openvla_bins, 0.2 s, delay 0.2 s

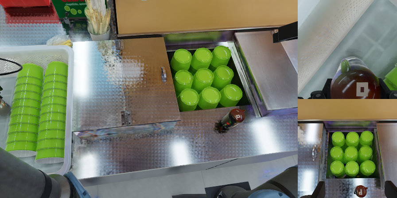R 333 -144 464, -11 -8 99, 99 -10 11, 88. L -615 11 779, -13 38 91, 68 -64 36, 66. Camera 855, 7 -43 -90

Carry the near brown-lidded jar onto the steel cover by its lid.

128 128 128 128 128 128 255 154 115 97 129 126 126 76
